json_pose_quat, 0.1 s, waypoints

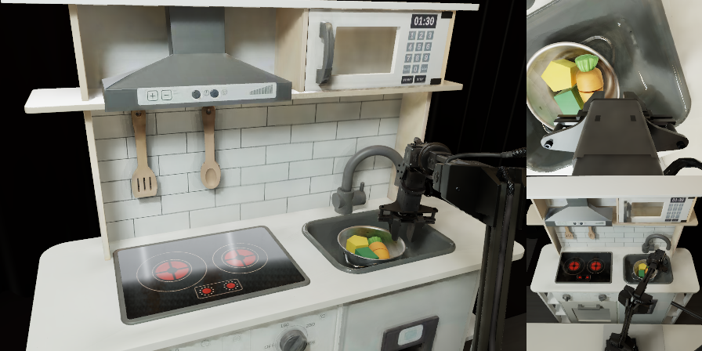R 323 -190 76, 11 -5 -99, -47 -88 -1, 20. Camera -192 341 462, 83 -40 -37, -43 -90 2
{"arm": {"position": [0.323, -0.190, 0.076], "rotation": [0.011, 0.968, -0.241, 0.062], "gripper": 0.020}}

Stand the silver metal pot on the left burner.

{"arm": {"position": [0.321, -0.192, 0.079], "rotation": [0.017, 0.967, -0.246, 0.065]}}
